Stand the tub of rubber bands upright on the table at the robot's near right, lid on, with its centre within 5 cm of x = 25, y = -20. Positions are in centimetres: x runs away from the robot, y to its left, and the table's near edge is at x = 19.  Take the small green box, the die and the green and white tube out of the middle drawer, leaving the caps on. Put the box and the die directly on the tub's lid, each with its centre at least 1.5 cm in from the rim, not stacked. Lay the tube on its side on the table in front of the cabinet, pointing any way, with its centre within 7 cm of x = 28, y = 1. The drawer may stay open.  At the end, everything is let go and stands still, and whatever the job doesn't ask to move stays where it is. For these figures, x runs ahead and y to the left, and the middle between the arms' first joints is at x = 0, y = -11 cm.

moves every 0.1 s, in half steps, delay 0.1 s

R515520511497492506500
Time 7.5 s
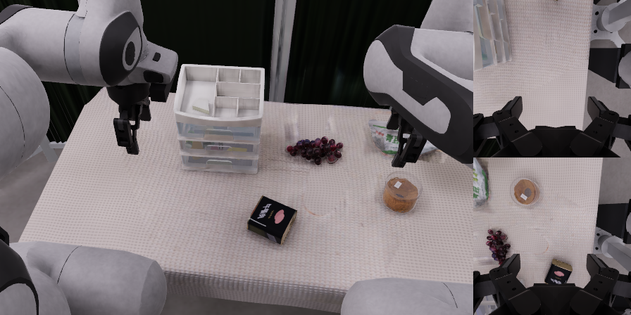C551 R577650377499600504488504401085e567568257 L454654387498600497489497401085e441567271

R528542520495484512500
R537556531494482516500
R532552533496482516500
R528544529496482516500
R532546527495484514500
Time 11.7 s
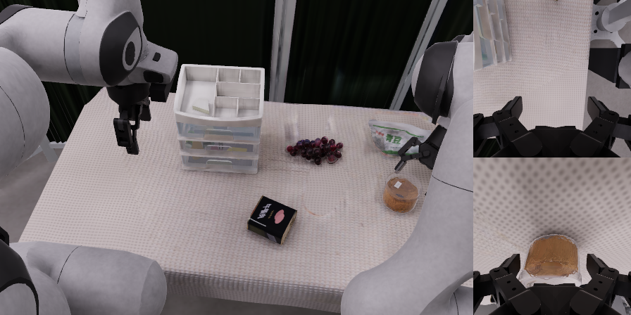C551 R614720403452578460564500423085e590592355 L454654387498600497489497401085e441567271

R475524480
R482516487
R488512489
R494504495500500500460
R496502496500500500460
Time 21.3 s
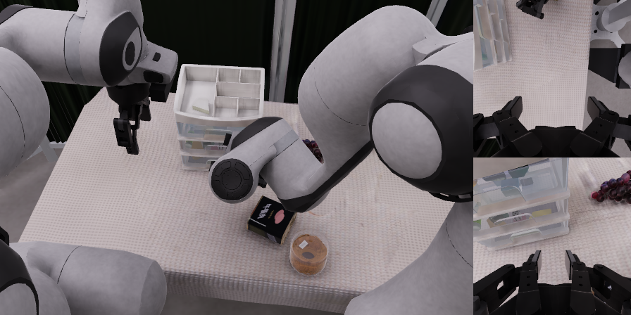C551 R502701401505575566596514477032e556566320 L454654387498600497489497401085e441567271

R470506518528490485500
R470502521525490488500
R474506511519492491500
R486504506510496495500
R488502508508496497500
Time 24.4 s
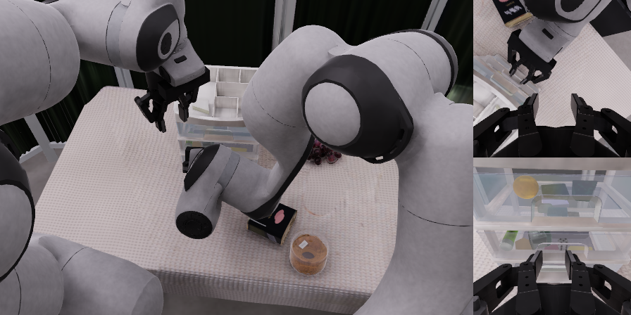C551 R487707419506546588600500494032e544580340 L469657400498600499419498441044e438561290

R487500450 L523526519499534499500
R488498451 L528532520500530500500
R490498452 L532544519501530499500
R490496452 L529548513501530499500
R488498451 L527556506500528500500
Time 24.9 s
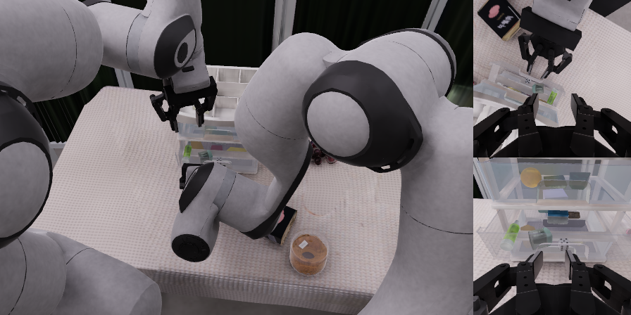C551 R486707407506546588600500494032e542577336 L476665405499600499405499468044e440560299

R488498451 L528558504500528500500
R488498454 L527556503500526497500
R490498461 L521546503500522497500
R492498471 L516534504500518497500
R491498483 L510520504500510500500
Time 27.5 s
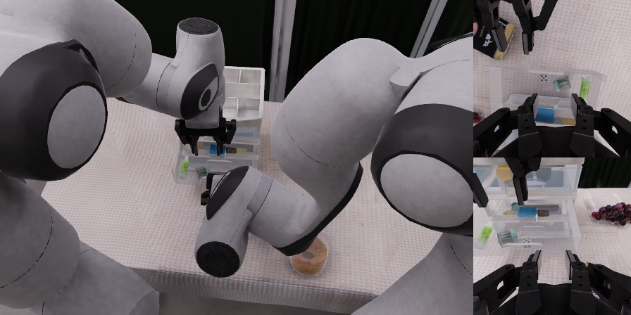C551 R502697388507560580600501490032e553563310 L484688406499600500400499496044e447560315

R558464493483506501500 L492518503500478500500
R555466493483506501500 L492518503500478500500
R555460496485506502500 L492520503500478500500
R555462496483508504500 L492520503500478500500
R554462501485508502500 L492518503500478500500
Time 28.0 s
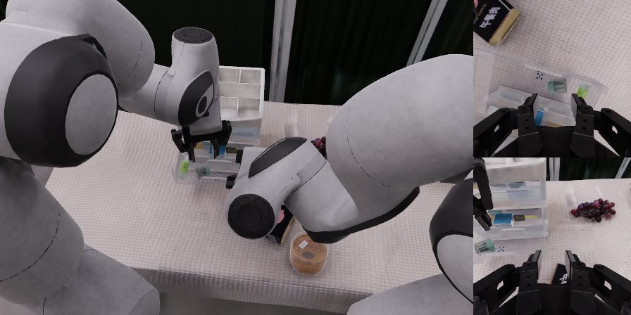C551 R517687387510571570599501485032e561560289 L482693406500600499403500475044e449561319

R552462499486508503500 L496528502500488500500
R554462501485510505500 L496536502
R554462501485510505500 L497540500500498500500
R552462499485510505500 L499534501
R552462499485512505500 L500526503
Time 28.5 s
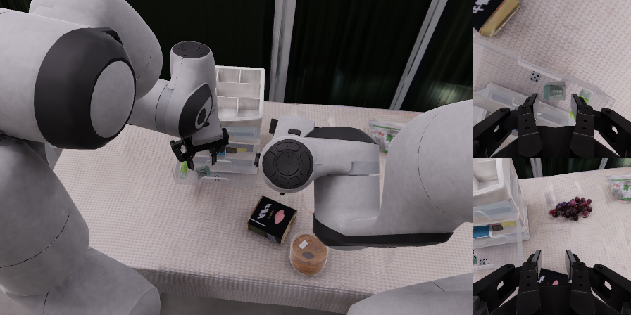C551 R531677388513579559597503475032e570562274 L481701407500600499405500467044e452562324

R551462501486510506500 L501522501
R551462501486510506500 L501518501
R552464499485510505500 L501514501
R551462501485510505500 L501510499
R548460504485510505500 L501508499500500500460
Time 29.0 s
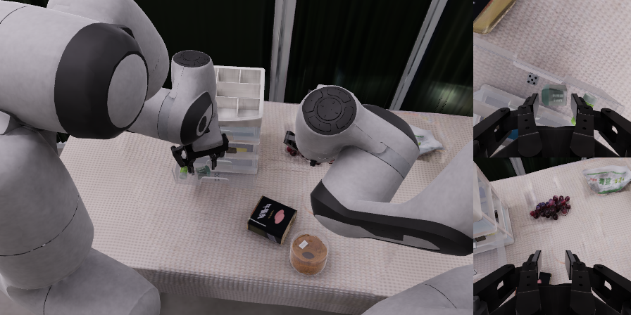C551 R545667389514587548593504465032e583566265 L480706407500600499406500467044e453563328

R552462502485510505500 L503504500500500500460
R550462502485510505500 L501502501500500500460
R548460501486510506500 L501502501500500500468
R550462502485510505500 L501502501500500500469
R550462502485508505500 L501502501500500500469
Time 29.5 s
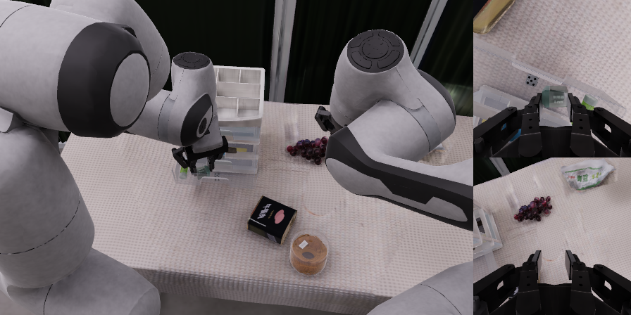C551 R559657390514592535589504455032e591569261 L480707407500600500406500467031e453563328

R560454503483512506500 L503472500
R568446503481514509500 L501442499
R579438505478516509500 L500418497
R578440507478516509500 L497420497
R540470507486508503500 L496462499
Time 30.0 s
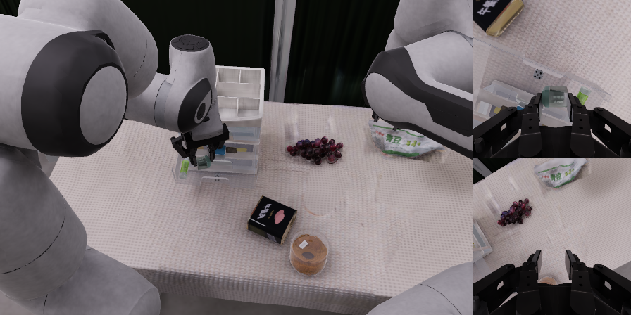C551 R578644391511598519582502442032e593570261 L481695407500600500406500467031e450561321

R507492504 L499490499
R489508498 L497504497
R496502499
hold
hold
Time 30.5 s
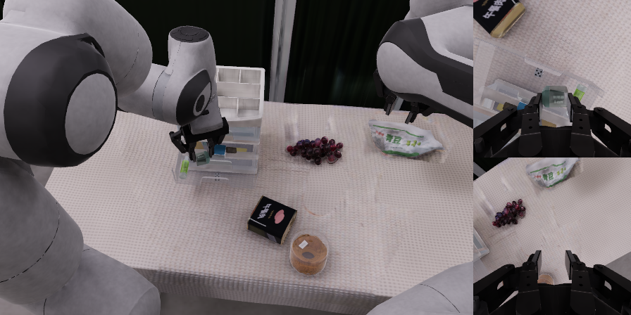C551 R581641392511598515581500441032e592568264 L481692407500600499406500467031e448560318

hold
hold
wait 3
L522500482500504500490
L542502466500508500490
L556502454500510500490
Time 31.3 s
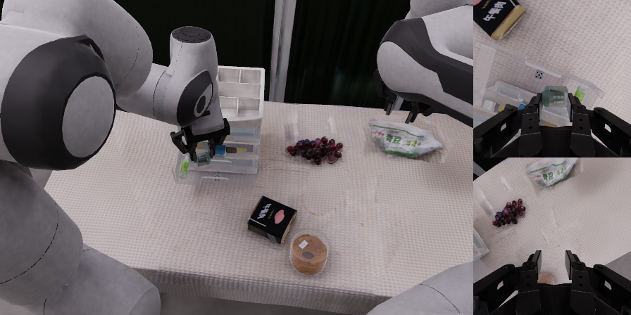C551 R581641392511598514581500441032e592568264 L483692405500600499405499469031e448560317

L552502458501510499490
L549500461501510499490
L552502458500508500490
L555500458500508500490
L554502460499510499490
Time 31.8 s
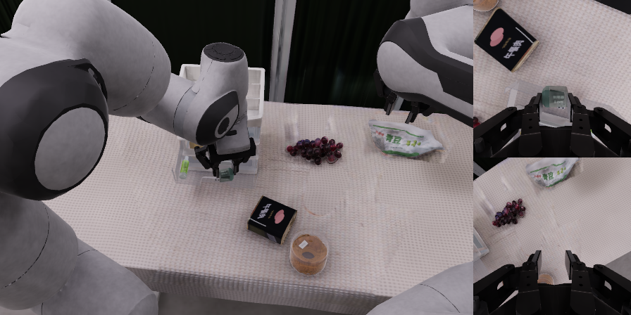C551 R581641392511598514581500441032e592568264 L497692393499600500402499478031e449560312

L551500460500510497490
L551502460500508500490
L552500458500508500490
L552502458500510500490
L551502460499510499490
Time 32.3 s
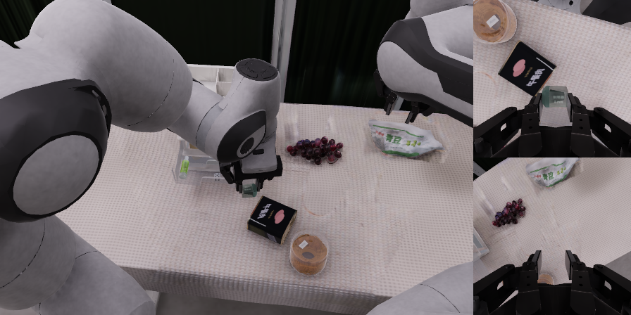C551 R581641392511598514581500441032e592568264 L510693382499600500401499488031e451560310

L552502461499508499490
L555502458499508499490
L556502459500510500490
L554502460500510500490
L552502461499508499490
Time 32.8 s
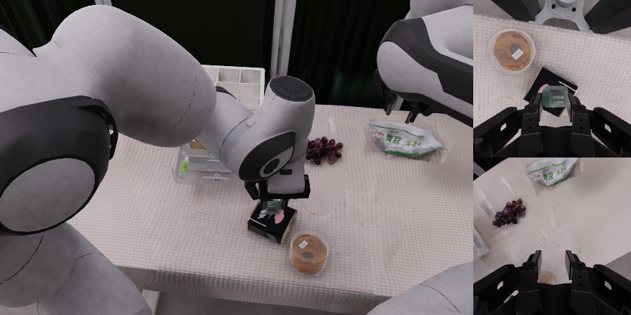C551 R581641392511598514581500441032e592568264 L523693371499600500400499497031e453560310

L552504461499508499490
L554504460499510499490
L556504459500510500490
L552506461500508500490
L544516470500508500490
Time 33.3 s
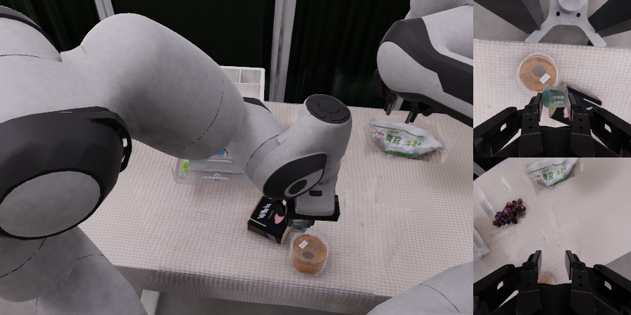C551 R581641392511598514581500441032e592568264 L537693361499600500400499506031e457561311

L537524474499508499490
L526538483
L518540489
L511532497
L508524500
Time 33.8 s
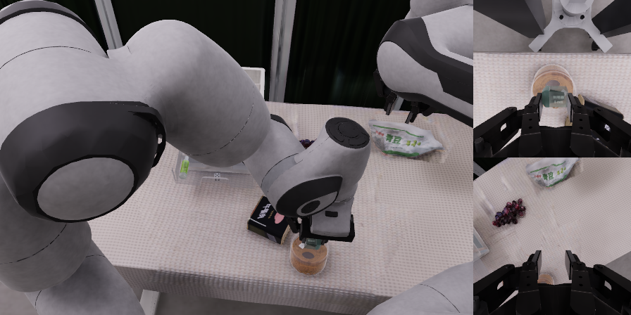C551 R581641392511598514581500441032e592568264 L543700355500600500401500510031e464562315

L506520500
L503522500
L503520500
L503518503
L503516503
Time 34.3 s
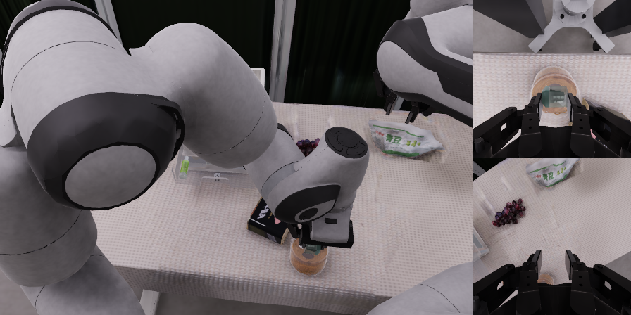C551 R581641392511598514581500441032e592568264 L544705355500600500401500510031e467564319

L503518503
L503516500
L503510500
L503504503
hold
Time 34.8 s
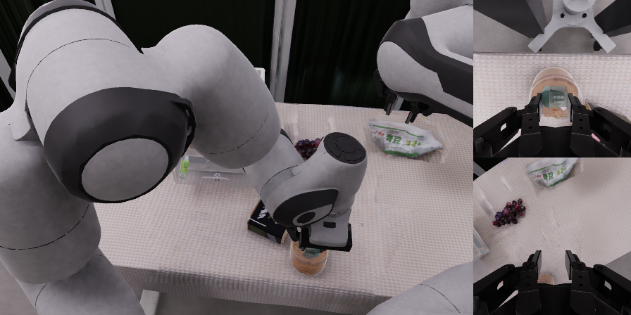C551 R581641392511598514581500441032e592568264 L544708355500600500401500510031e469564321

hold
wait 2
L501502501500500500514
L501502499500502500513
L501498499500500500513
L500494500500500500507
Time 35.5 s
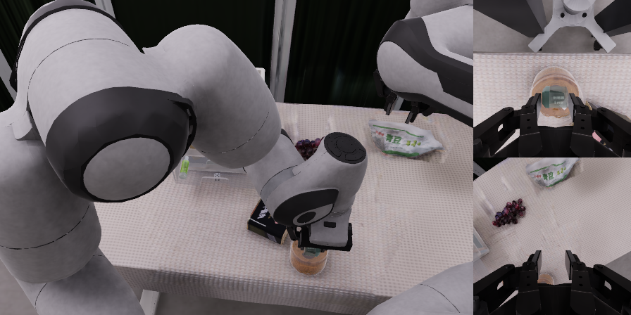C551 R581641392511598514581500441032e592568264 L544708355500600500401500510041e468564320

L495460506
L486430509
L464418527500500500487
L446436540499500501488
L440474548499498501490
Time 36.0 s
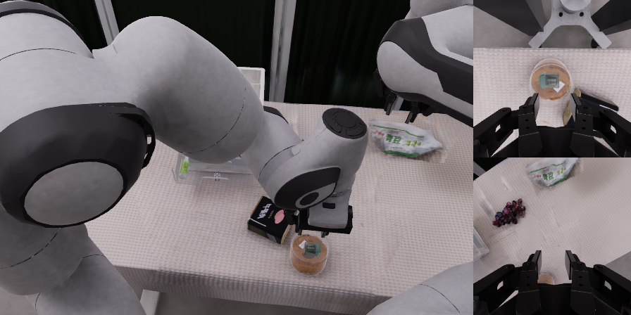C551 R581641392511598514581500441032e592568264 L540695359500600501401500510037e461561313

L447490543
L452500537500498500500
L449500540500496500500
L448498545
L449498543500498500500
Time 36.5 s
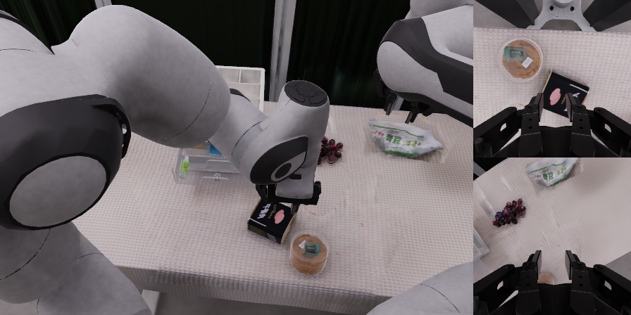C551 R581641392511598514581500441032e592568264 L526693372499600500400499507032e455560311

L449498543500496500500
L448500542
L448500542500498500500
L449498543501496499500
L449498543
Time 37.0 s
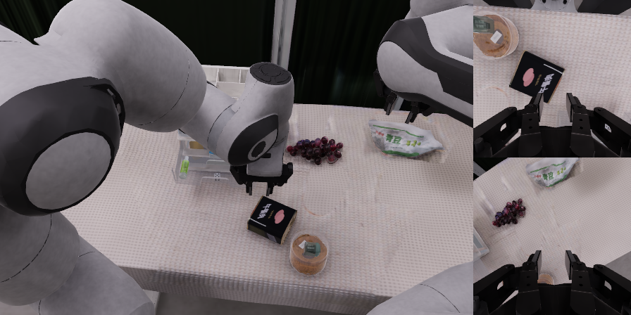C551 R581641392511598514581500441032e592568264 L513694383499600500400499504032e453560313

L448500542500498500500
L448500542
L451500544500498500500
L473500527
L477500522
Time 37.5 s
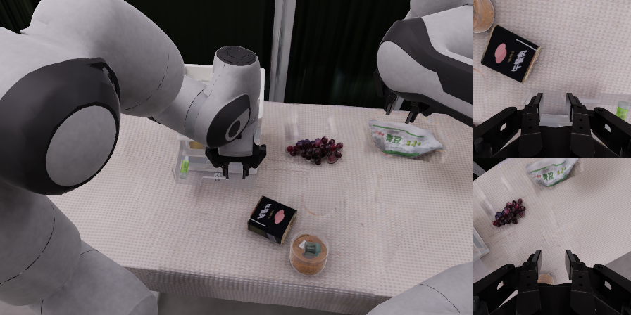C551 R581641392511598514581500441032e592568264 L500693395500600500400500501032e451560315

L477500522500498500500
L467500530
L479500516
L490500507
L489500509
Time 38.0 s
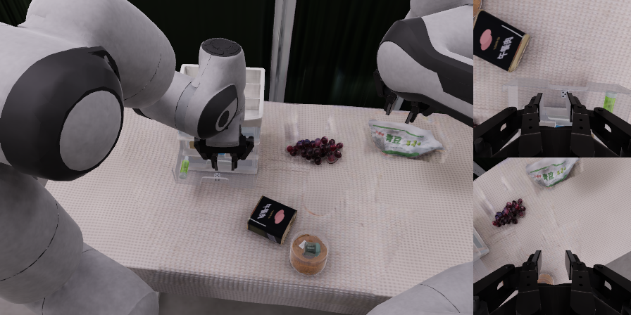C551 R581641392511598514581500441032e592568264 L495694400500600500400500500032e451561317

L482500516500498500500
L485500513
L491500510
L490500507
L488500510
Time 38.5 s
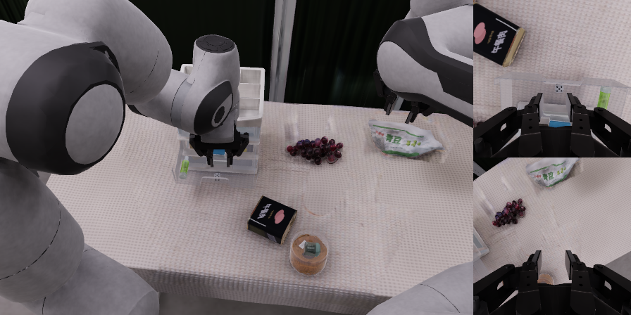C551 R581641392511598514581500441032e592568264 L492694403500600500400500499032e451561318

L489500509
L496498504
hold
hold
hold
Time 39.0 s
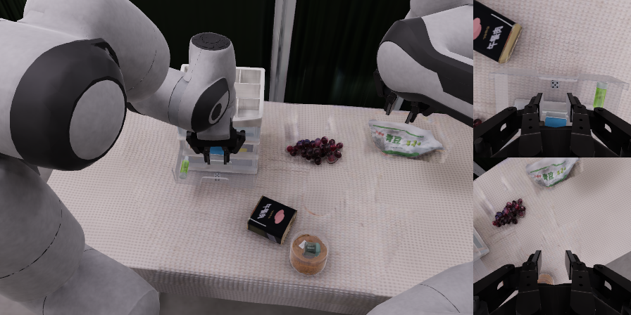C551 R581641392511598514581500441032e592568264 L490694404500600500400500499032e451561319

hold
L499516499
L499532499
L500544500500498500500
L501542501
L501536501
L501538501
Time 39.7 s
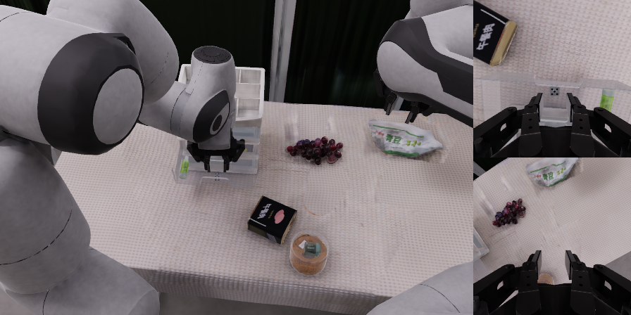C551 R581641392511598514581500441032e592568264 L490702404499600500400499498032e454562325

L500532500
L501522501
L501508501499500499468
L500504500499500499468
L500502500500500500471
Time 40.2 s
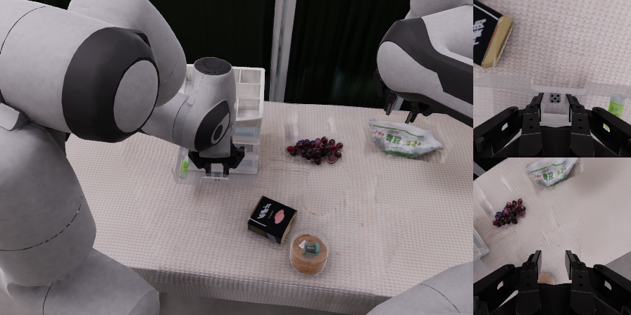C551 R581641392511598514581500441032e592568264 L490708404499600500400499498024e456564329

L500500500500500500480
L500468500500500500486
L500438500500500500486
L501414499500500500486
L498420496
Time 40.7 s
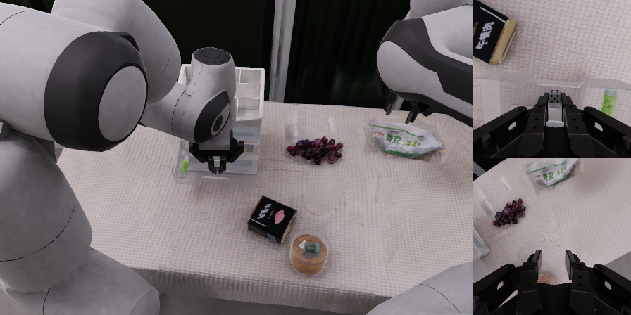C551 R581641392511598514581500441032e592568264 L490700404500600500400500499014e454562325

L497462497
L497492500
L500508500
hold
hold
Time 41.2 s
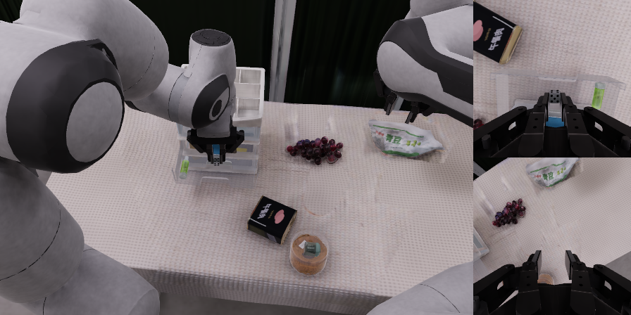C551 R581641392511598514581500441032e592568264 L490692404500600499400500499014e451561318

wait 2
L521498484
L542500466500502500490
L559500454
L555502455500504500490
L551500460
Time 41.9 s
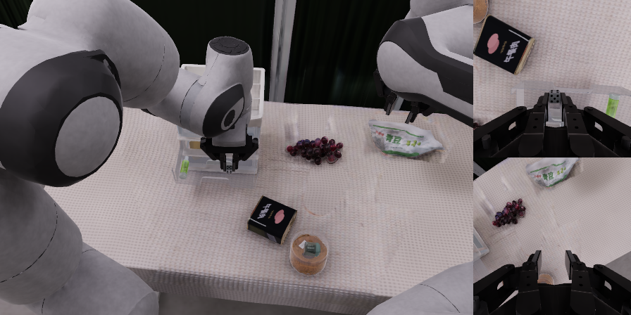C551 R581641392511598514581500441032e592568264 L499692397499600500400499500014e451560316

L552502458501502499490
L555502458500502497490
L552502458499502499490
L552500458500504500490
L555500458
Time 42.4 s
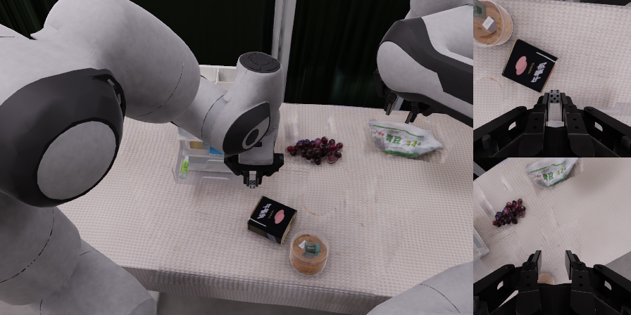C551 R581641392511598514581500441032e592568264 L512692387500600500400500503014e453560314

L554502460500502500490
L552502461499504499490
L552504461
L556502459499502499490
L556502459
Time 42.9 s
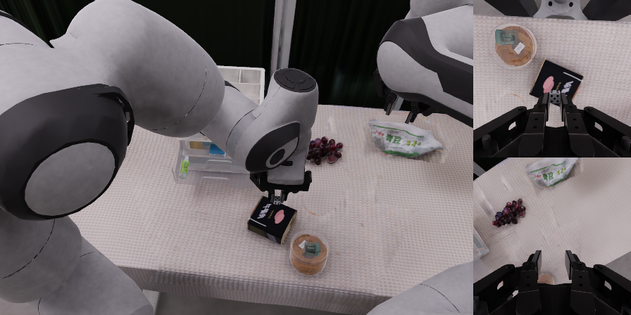C551 R581641392511598514581500441032e592568264 L526693376500600500400500507014e456561313

L555504461500502500490
L552506461499504501490
L551508463
L541516470500502500490
L533526476
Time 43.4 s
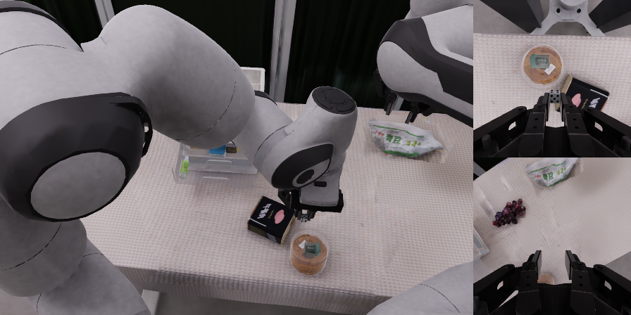C551 R581641392511598514581500441032e592568264 L540694366500600500400500509014e461561315

L522540485
L517542491
L511532497
L506526500
L503522500
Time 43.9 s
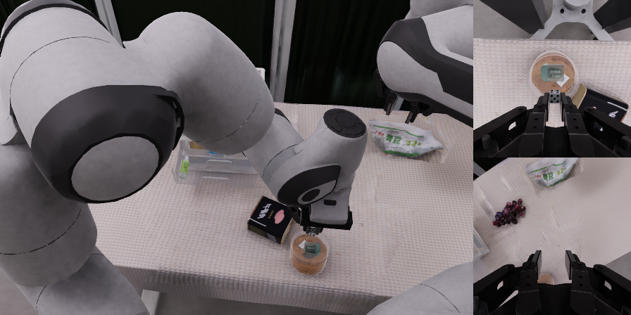C551 R581641392511598514581500441032e592568264 L544702362500600500400500510014e466564320

L501524499
L500520500
L500516500
L501516501
L501516501
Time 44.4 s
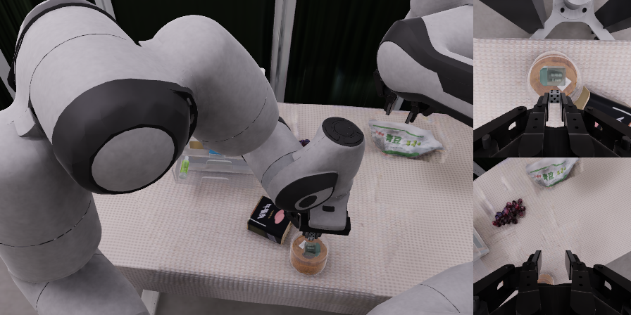C551 R581641392511598514581500441032e592568264 L544706362500600500400500510014e469565323

L501516501
L501508501
L501504501
hold
hold
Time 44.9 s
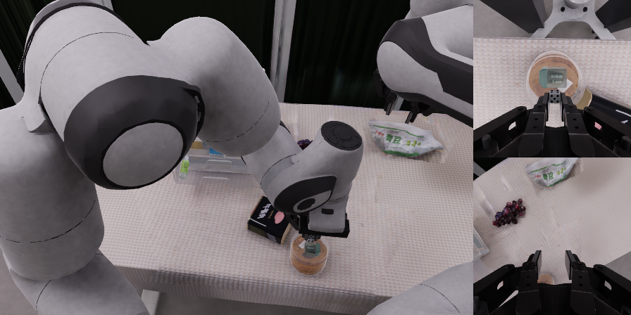C551 R581641392511598514581500441032e592568264 L544709362500600500400500510014e470566324

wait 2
L501502499500502500518
L500502500500502500518
L500498500500500500518
L500494500500500500510
L494460503
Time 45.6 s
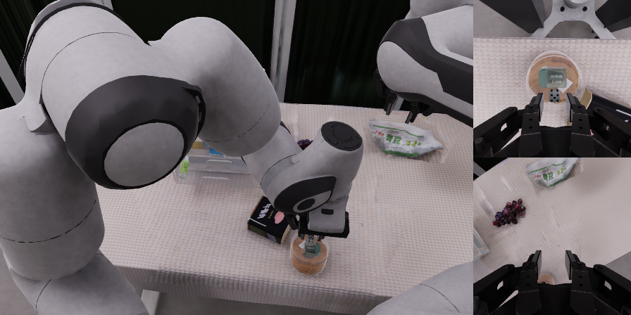C551 R581641392511598514581500441032e592568264 L544709362500600500400500510031e469565323

L487428505
L461416519499500501512
L440432527499500501512
L432470533499500504509
L439488531
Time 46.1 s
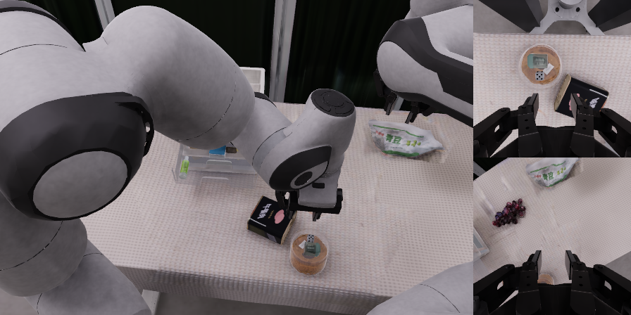C551 R581641392511598514581500441032e592568264 L536694368499600500400499509044e460561314

L446498526499502507500
L442500531500500506500
L439498534502500507500
L439498531500500506500
L439498531499500507500
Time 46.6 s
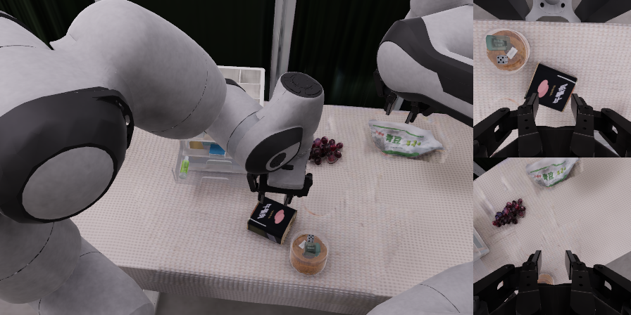C551 R581641392511598514581500441032e592568264 L521693376494600500401494509044e455560312

L440498532500500506500
L440498532502500507500
L440498529500500506500
L440498529500500506500
L439498531500500506500
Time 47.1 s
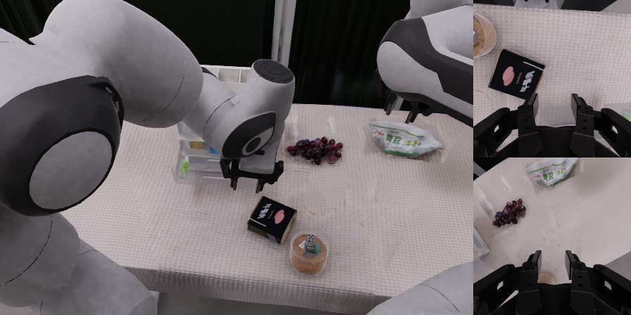C551 R581641392511598514581500441032e592568264 L506693385489599500401489508044e453560312

L439498531502502507500
L440498532500502506500
L440498532500500506500
L442498531499500507500
L443498532500500508500
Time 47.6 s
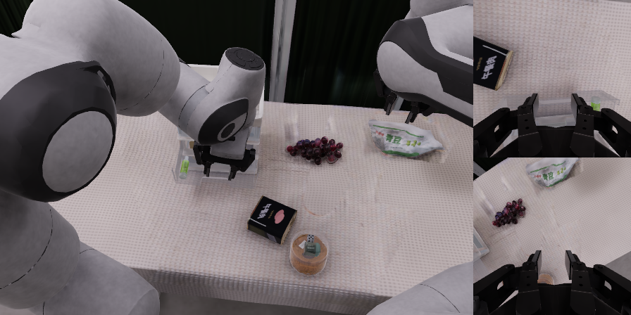C551 R581641392511598514581500441032e592568264 L490693394484599501402484508044e451560313

L443500532500500506500
L442502534500500506500
L440500532500500506500
L449500532500500506500
L457500526
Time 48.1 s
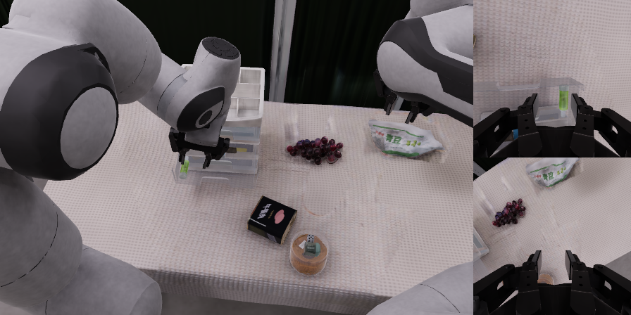C551 R581641392511598514581500441032e592568264 L475693403478598501403478507044e449560316

L465500520499500504500
L482500511
L485500508
L485500508
L479500511500500503500
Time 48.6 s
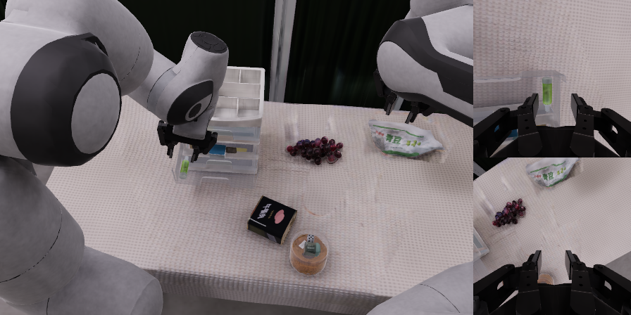C551 R581641392511598514581500441032e592568264 L468693407476597501403476506044e449561318

L483500509
L489502506
L489500506
L488500508500502503500
L488500508
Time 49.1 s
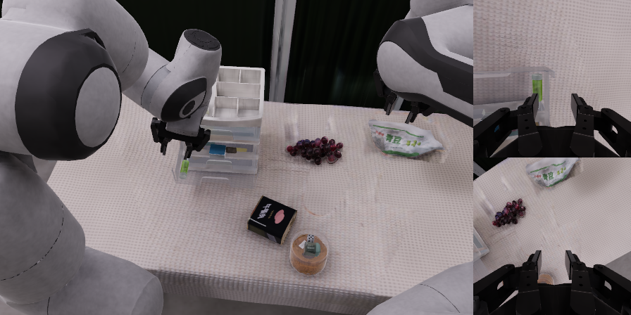C551 R581641392511598514581500441032e592568264 L464693409475597501404474506044e449561319

L494500503
hold
hold
hold
L496518499
L493534499
